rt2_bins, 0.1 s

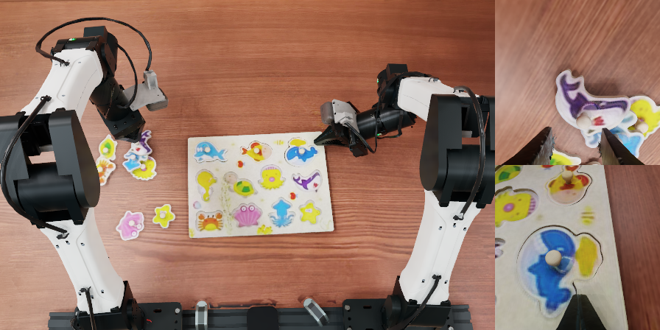R 362 -135 22, -7 81 -58, 100 2 -9, 0. L 382 265 48, -12 -10 -99, -84 -52 15, 31. Camera 12 19 880, 33 0 -94, -2 -100 -1

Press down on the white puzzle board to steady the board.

0 128 128 128 128 130 128 255 128 128 128 128 128 128 171
